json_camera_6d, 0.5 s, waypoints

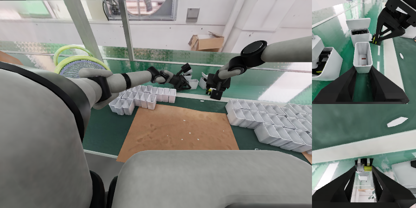R 321 -80 567, 14 42 90, -92 -27 27, 41. L 200 -110 611, 89 27 36, 7 71 -70, 30. Base. Camera 375, 0 -70 -71
{"right": {"position": [0.321, -0.080, 0.567], "rotation": [-0.356, 0.868, -0.347, -0.924, -0.270, 0.272], "gripper": 0.041}, "left": {"position": [0.200, -0.110, 0.611], "rotation": [0.447, -0.648, -0.616, 0.068, 0.712, -0.699], "gripper": 0.030}, "base": [0.000, 0.000, 0.000]}

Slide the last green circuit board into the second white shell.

{"right": {"position": [0.328, -0.064, 0.550], "rotation": [-0.571, 0.775, -0.271, -0.795, -0.438, 0.420], "gripper": 0.000}, "left": {"position": [0.200, -0.110, 0.611], "rotation": [0.447, -0.648, -0.617, 0.068, 0.712, -0.699], "gripper": 0.000}, "base": [0.000, 0.000, 0.000]}
